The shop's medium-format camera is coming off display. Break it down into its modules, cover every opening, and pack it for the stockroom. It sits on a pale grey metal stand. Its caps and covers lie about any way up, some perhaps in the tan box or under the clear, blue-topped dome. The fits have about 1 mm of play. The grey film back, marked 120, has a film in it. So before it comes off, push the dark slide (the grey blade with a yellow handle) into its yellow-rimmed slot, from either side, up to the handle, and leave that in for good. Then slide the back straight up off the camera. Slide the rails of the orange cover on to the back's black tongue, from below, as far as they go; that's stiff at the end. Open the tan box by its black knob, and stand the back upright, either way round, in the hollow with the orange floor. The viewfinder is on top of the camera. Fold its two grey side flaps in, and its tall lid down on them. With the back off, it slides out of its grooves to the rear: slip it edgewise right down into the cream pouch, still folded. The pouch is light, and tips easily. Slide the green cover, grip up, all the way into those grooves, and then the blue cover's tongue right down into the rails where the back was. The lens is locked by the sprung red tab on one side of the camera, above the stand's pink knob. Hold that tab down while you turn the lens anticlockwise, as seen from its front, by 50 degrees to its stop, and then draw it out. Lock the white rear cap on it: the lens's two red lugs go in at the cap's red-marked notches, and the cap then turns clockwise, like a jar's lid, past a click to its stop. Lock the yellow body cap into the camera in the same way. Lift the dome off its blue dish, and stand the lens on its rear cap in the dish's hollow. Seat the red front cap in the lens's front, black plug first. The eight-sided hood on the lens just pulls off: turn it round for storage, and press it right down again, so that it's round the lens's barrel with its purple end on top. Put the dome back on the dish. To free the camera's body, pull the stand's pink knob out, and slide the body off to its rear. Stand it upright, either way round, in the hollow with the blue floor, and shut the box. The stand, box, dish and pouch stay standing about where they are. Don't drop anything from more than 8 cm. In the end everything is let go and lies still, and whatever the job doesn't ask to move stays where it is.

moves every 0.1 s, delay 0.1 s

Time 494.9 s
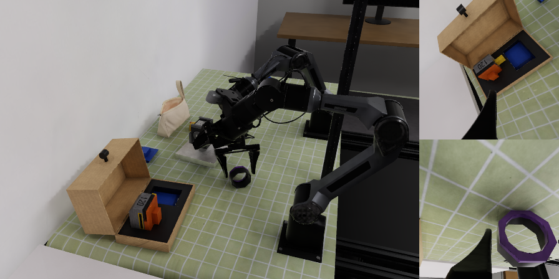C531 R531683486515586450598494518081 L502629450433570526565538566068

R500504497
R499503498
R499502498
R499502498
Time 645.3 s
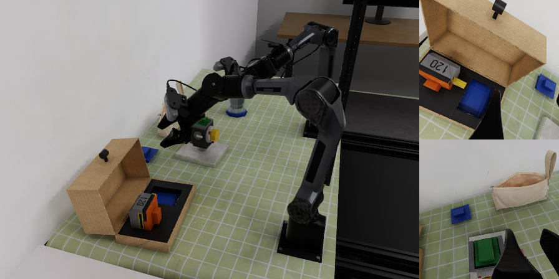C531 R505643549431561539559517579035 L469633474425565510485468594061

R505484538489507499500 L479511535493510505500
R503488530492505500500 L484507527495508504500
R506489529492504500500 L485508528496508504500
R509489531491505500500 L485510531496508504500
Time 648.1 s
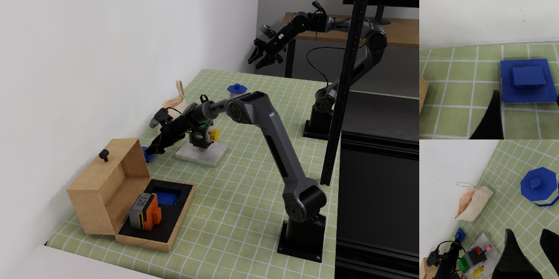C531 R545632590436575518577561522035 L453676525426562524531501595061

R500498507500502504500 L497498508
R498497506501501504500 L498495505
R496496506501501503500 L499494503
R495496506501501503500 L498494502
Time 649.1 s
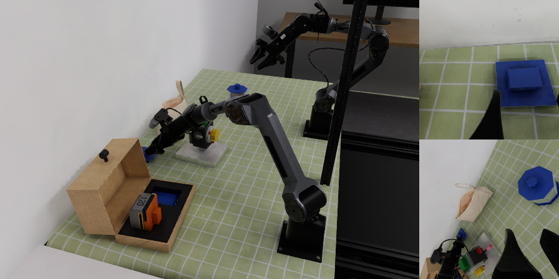C531 R547633590435574517576562519035 L453678527426562525532501595061

R495496505502501502500 L499494502
R495496506502501502500 L499495502
R495496506502501503500 L499495501
R495496506502501503500 L499496501
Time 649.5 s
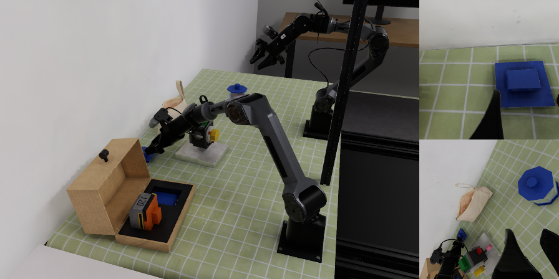C531 R547633590435574518576562519035 L453677527425562525532501595061

R495496505502501503500 L499497501
R495496505 L499496500
R496496505 L499497500
R496496505 L499497500
R495496505 L499497500
R495496505 L499497500
R495496505 L499497500
R495496505 L499497500
R495496505 L499497500
R496497505 L500498500
R497498503 L500498500
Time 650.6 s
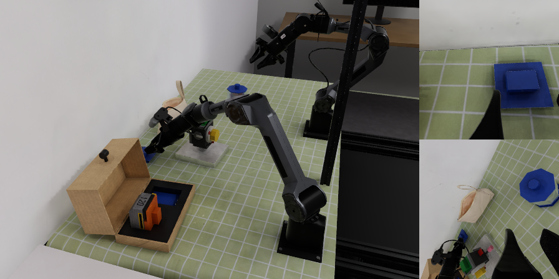C531 R546632591433572519575564520035 L452677528425562525532501595061

R498500502 L500498500
R499500502
hold
L493503502
L488507504
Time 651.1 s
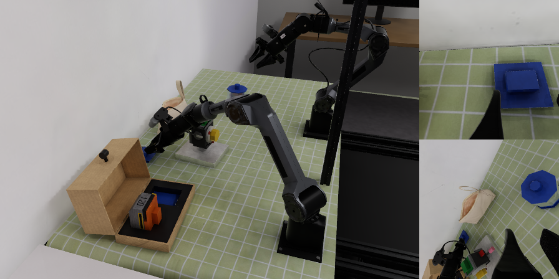C531 R546632591433572519574564520035 L452677528425562525532501595061

L485511505
L488512502
L489511499500499499500
L490509499
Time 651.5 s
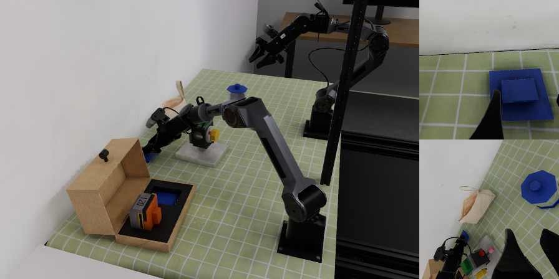C531 R546632591433572519574564520035 L449679530425561526533500594061

L490508499
L490508499
L491508499
L491508499
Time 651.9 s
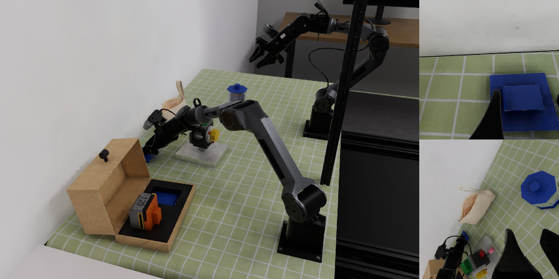C531 R546632592433571519574564520035 L447681531425561526533500595061

L492507499
L494506498
L496504497
L497503497
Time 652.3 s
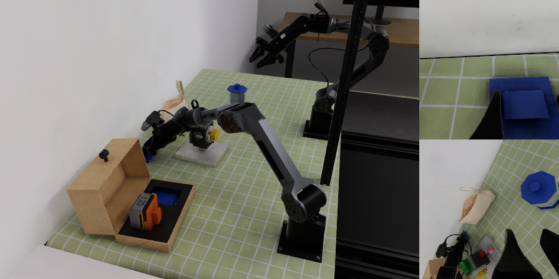C531 R546632592433571519574564520035 L445682532425561526533500594061

L497503497
L497503497
L498503496
L498503496
L498503497
L498503498
L499503498
L499502498
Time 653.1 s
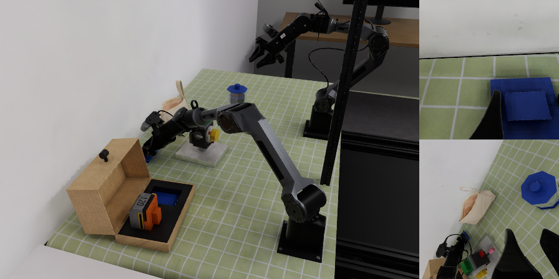C531 R546632592433571519574564520035 L445682531425561526533500595061

L499502498
L499502498
L499502498
L499502498
L499502498
L499502498
L499502498
L499502498
L499502498
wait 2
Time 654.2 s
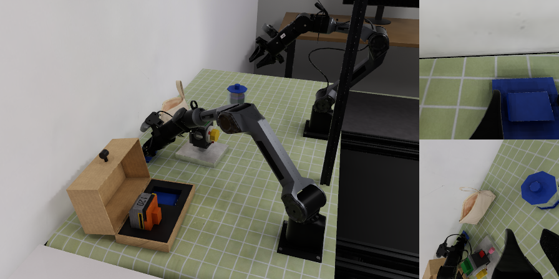C531 R546631592433571519574564520035 L444683531425561526532500595061

hold
hold
L501500500500500500460
L501500500500500500460
L500500500500500500460
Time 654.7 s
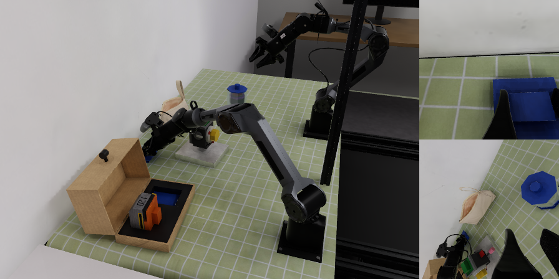C531 R546631592433571519574564520035 L444683531425561526532500595043

L500500500500500501461
L500500500500500501461
L501500501500500500461
hold
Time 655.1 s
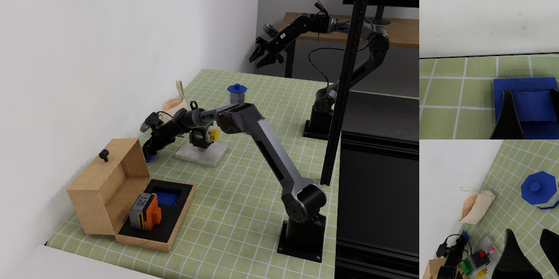C531 R546631592433571519574564520035 L444683531425561525532500595039

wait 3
R493498503506497502507 L501488501
R485496505512494505507 L501476500
R479494504517491508511 L506464498502499497490
R477496501520489509508 L511453497504498495490
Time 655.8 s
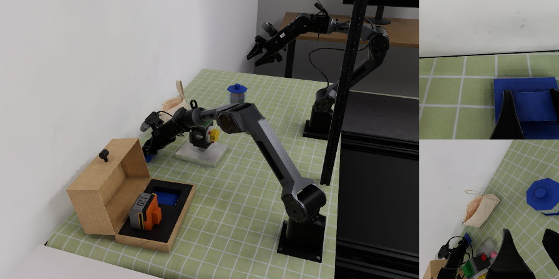C531 R543629593429566523570566527043 L445682530427563525533500595039

R479498497518489508511 L519449499507499491490
R482498494516489507508 L525451501508501488490
R484498492513490505500 L527458502508501487490
R485498489512490505507 L529462503509503487490
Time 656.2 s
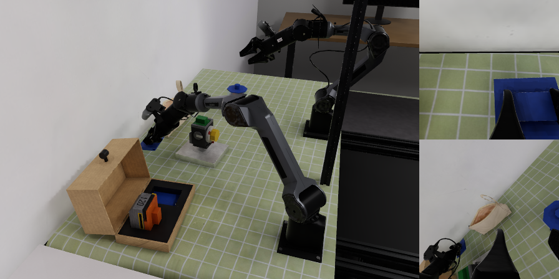C531 R536627595421555526560566546055 L450670530432569527531493595039

R486499487512489505507 L531463505509505487490
R487499486511489505500 L530464506510506488490
R487499483510489505507 L533466507510508488490
R488500480511488505507 L535468508510509489490
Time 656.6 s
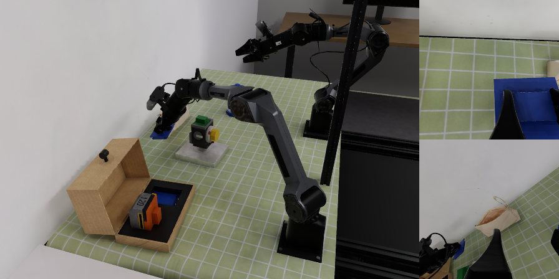C531 R531624592413544523548562562064 L461658532447576538534478592039

R489500480510488505500 L534470508509509490490
R490501478509487505507 L534469508510510490490
R490501476509486505507 L535468508510511490490
R491501475509487505500 L534470508510511491490
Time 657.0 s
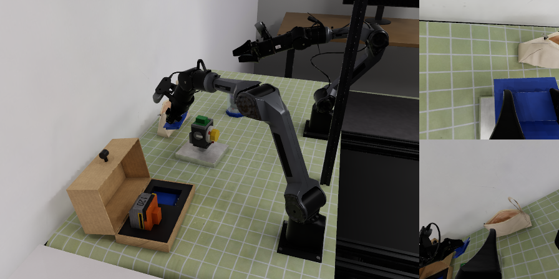C531 R526622587408535516535558574073 L472650534462578550539465585039

R493502473509486505507 L535470507510511492490
R494502470509486505506 L536469507511511492490
R496503471508486504500 L534470506511511493490
R497504469508485504500 L536470505511511492490
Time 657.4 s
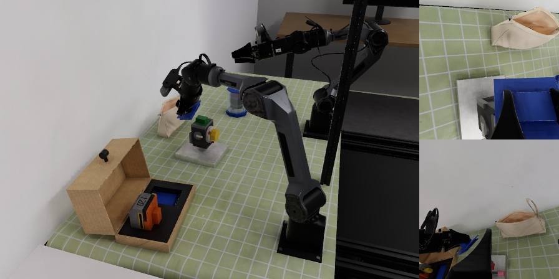C531 R523620579404528506520552583081 L484641536477575562545452575039

R499505467508485504500 L537470505511512492490
R499506468508485504500 L535472504511511493490
R501506466508484504500 L537472502512512493490
R503507464508483504500 L539472501512512492490
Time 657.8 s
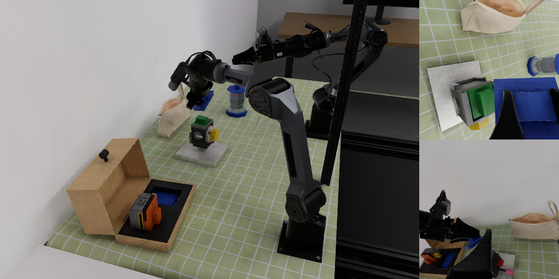C531 R522619571403522494505546588081 L494634538491570571548441565039

R505508466507485503500 L536475500511511493490
R507509466505484503500 L538477498511511492490
R508509467504485503500 L537480496511510492490
R508508469504486502500 L535483496510509491490
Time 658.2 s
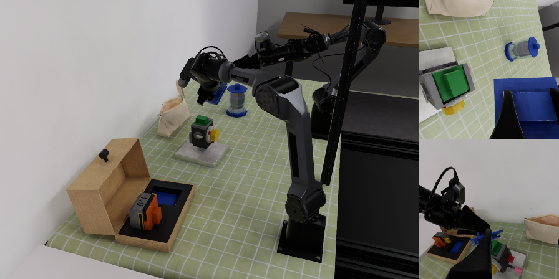C531 R522620560404518478486537592081 L507627537507561579550429550039

R507508475503489501500 L525485497508507494490
R507508479502491501500 L514489498505504496490
R508510481502491500500 L506491498503501499490
R507510482503492500500 L503493498
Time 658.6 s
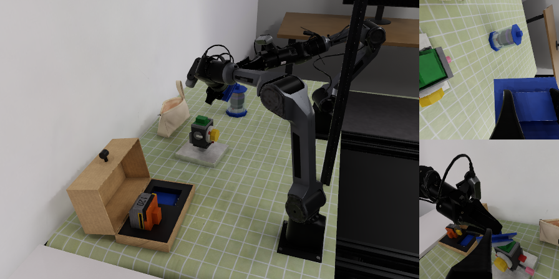C531 R523620553407515468474534590081 L514624536517554582548423541039

R507509484502493499500 L502494498
R506509486502494499500 L501493499
R506509488501494499500 L501493499
R506509488501494499500 L501494499
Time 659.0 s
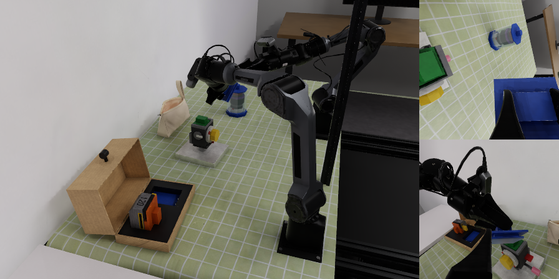C531 R524620549409515462468531590081 L514624536517554582548422541039

R506509488501494499500 L501494499
R504509490500496498500 L501493499
R503508493500497498500 L501493499
R502508495499498498500 L501493499
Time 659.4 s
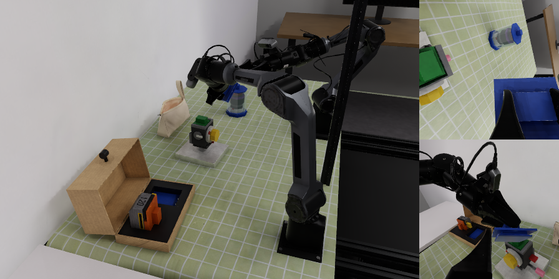C531 R525621546411514457462528588081 L514624536517554582548422541039

R502508497 L501493499
R502508498 L501493500
R502507498 L500493500
R502507498 L500494500
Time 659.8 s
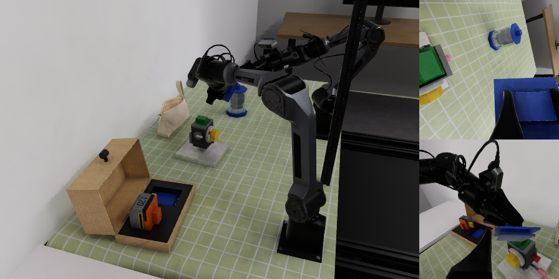C531 R525621545411514456461528588081 L514624536517554582548422541039

R501507499 L500495500
R501507499 L500495500
R501507499 L500495500
R502507498 L500495500
R501507499 L500495500
R501507499 L500496500
R501507499 L500497500
R501507498
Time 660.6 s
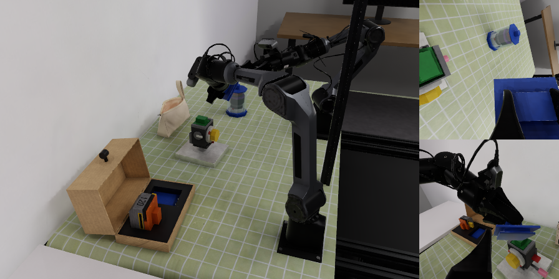C531 R525621545411513456461528588081 L515623536517553583548422540039

R501507498
R501507499
R501507499
R501507499
R502507499
R501507499
R501507499
R501507499
R501507499
R502507499
R502507499
R496505512498506496500 L498500501500496493490
R490503525496513494500 L496501501499492487490
R487502538494519492500 L494502502499489482490
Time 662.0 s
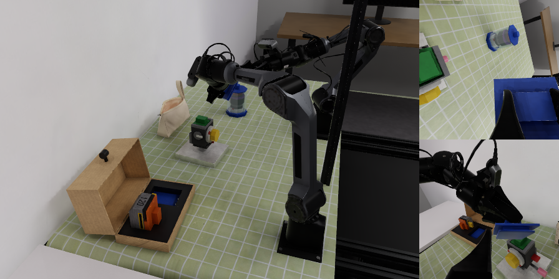C531 R525621545411514456461528588081 L514623536517553583547422540039

R486499546492522492500 L494504503498488480490
R490499535494517494500 L495506503498492484490
R493499535493517494500 L495507502498491484490
R495498539492519494500 L494507502498490482490
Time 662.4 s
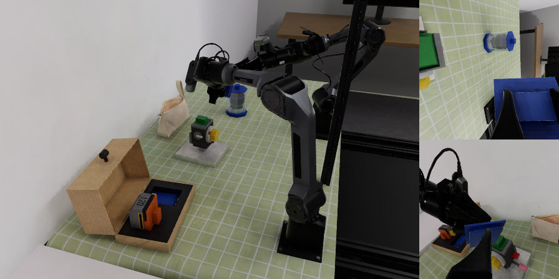C531 R522622558405519475483536592081 L512622536516550585524415546039

R497499531494515495500 L496506502498493486490
R499500532493515494500 L495507502498492484490
R501500535492517494500 L494508502498491482490
R504501542490520492500 L493508502498489479490
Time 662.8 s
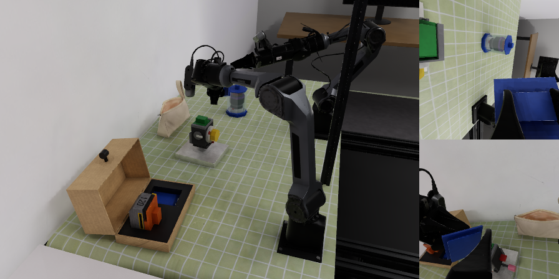C531 R521622568403524490501543590081 L509622537515549586507413548039

R506503543488521492500 L493508502498488477490
R510504541486521491500 L493509502497488477490
R512506538486521491500 L492509502497488477490
R516507535485520490500 L491509502497488477490
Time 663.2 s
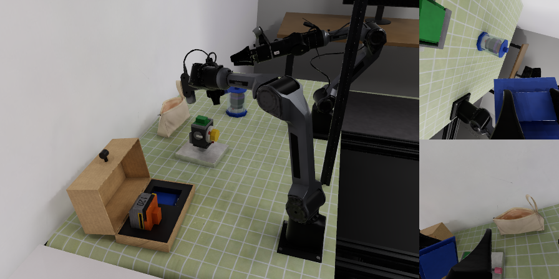C531 R523624581406533508525551582081 L506622537514546587480415548039

R518508532484520490500 L491509502498488477490
R520509527484518490500 L491509502498488476490
R522510523484517490500 L491509502498489476490
R523510519483516490500 L491510501498489476490
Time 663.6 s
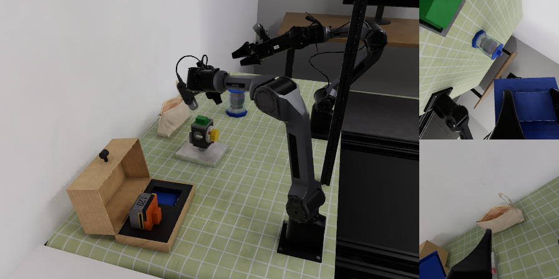C531 R528626590412543520545559568081 L503623538512545588457422546039

R525511515482515489500 L491509501498489476490
R526510509481514489500 L492509501498489476490
R527510504481512489500 L492509501498489476490
R518511495481509491500 L491510500498489476490
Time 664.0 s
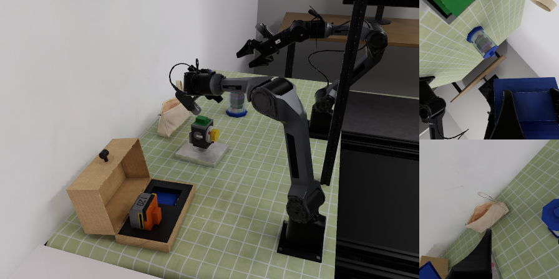C531 R537630595423559525564564543081 L499625538511543590431438538039

R509512488480505494500 L491510500498490476490
R490510482488499501500 L493509500498493483490
R474509480495494507500 L497508501499497490490
R468507481500491509500 L500507501499499496490
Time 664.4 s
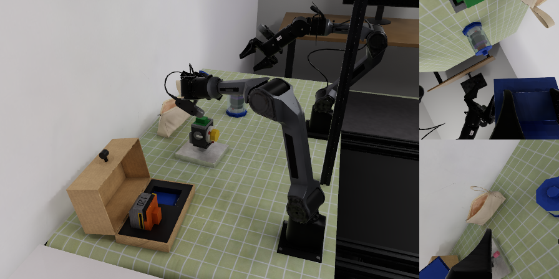C531 R540631591427565519568568529081 L495626538510542590416454530039

R466509477502490511500 L501506500
R467509473503489512500 L501507500
R471509473502489510500 L502506500
R474507471502489512500 L502506500
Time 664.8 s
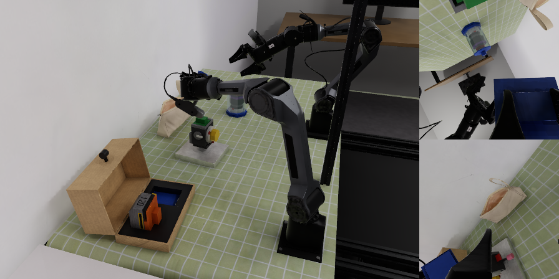C531 R526634584417555511554575538081 L495626538509541591415456529039

R475507467502488513500 L502506500
R480507469501489511500 L502506500
R483506466501489511500 L502505500
R484505462501488513500 L502505500
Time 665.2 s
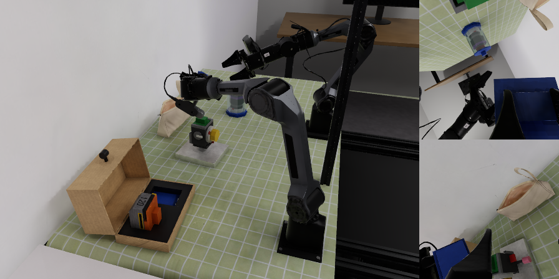C531 R517635576409542502538580545081 L495627538509541590415456529039

R488506466501489511500 L502505501
R492505464500489512500 L502504501
R495504460499488512500 L501504500
R497504464500489510500 L501504500
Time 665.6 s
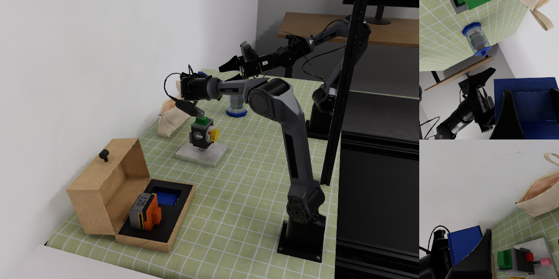C531 R512635565405529491521584549081 L495627538509542590415456529039

R501503464499488511500 L501504501
R504503464499488511500 L502504501
R506503464498488510500 L502504500
R505503475498492506500 L501504500
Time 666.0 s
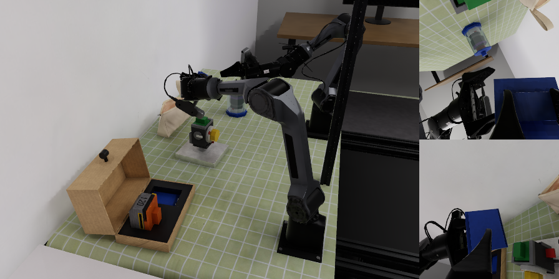C531 R510635554404516479503586551081 L495627538509542590415456529039

R506503479498494505500 L501505501
R508503481498494504500 L502504501
R508504482499494504500 L502504500
R508504485499495503500 L501504500
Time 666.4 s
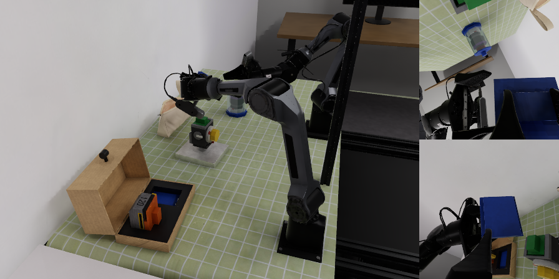C531 R511634547404508472493587549081 L495627538509542590415456529039

R507504487499496502500 L501504501
R507505487499496502500 L501504501
R506505488499496502500 L501504501
R506505489499496502500 L501504500
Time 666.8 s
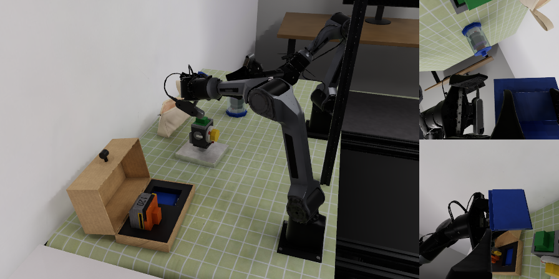C531 R512634543405504468487587548081 L495627538510542590415456529039

R506505490500496501500 L501504500
R505505492 L502503500
R504506494 L502503500
R504506495 L501503500
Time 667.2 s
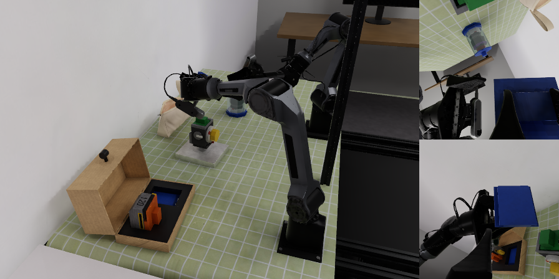C531 R513633541406501466484587547081 L495627538510542590415456529039

R503506496 L501503500
R503506496 L502503500
R503507496 L502503500
R503506497 L502503500
R503506497 L502503500
R504506497 L501503500
R504506496 L502503501
R504506497 L502503501
